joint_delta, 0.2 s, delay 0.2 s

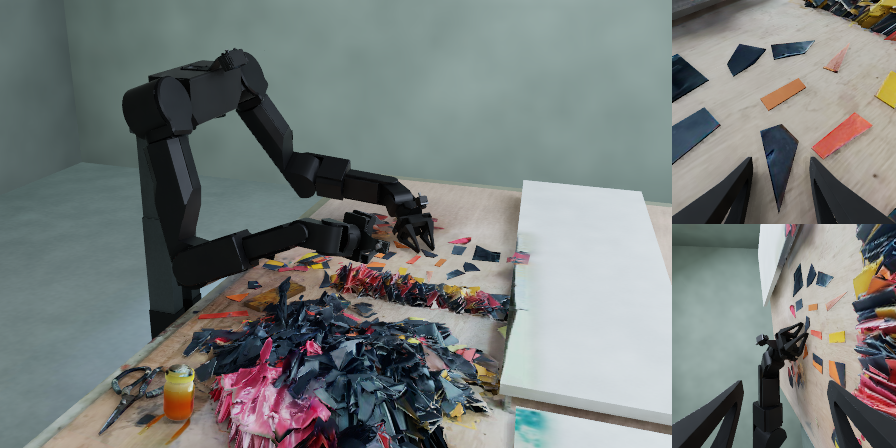R joints -21 11 8 -93 -89 -29 64, 485 -74 150, 38 89 -26, -10 -24 -97, 66. L joints 23 -26 -10 62 22 -48 -25, 530 234 14, 60 -59 -54, -70 -72 1, 43. Camera 980 -1734 812, -32 88 -34, 94 34 0

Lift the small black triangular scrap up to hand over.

R490491517526506533487484 L495497499493491500516500
